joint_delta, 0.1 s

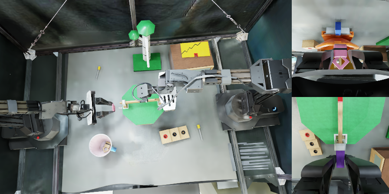R joints -8 3 4 0 85 -6, 44 -112 201, -1 -3 -100, 100 -1 -1, 16. L joints 15 -15 69 -150 19 -20, 49 139 101, 4 -82 -58, 100 4 0, 27. Camera -184 -12 1019, 28 -1 -96, -9 -100 -1

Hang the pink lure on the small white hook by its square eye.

R500500500500500500484 L497504489507506500473
